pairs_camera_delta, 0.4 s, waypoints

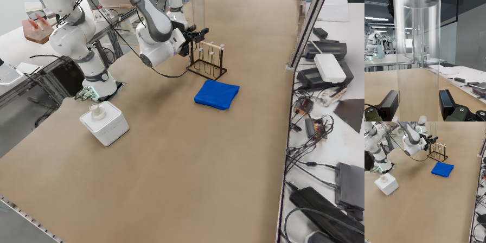R 96 -475 886, 69 -60 40, 71 48 -52, 59. Camera 645, -11 -64 -76

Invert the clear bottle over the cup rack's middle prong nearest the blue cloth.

position x=+16 y=+81 z=+95 rotation rx=+0.0 ry=-0.1 rz=+0.0 grip=-40
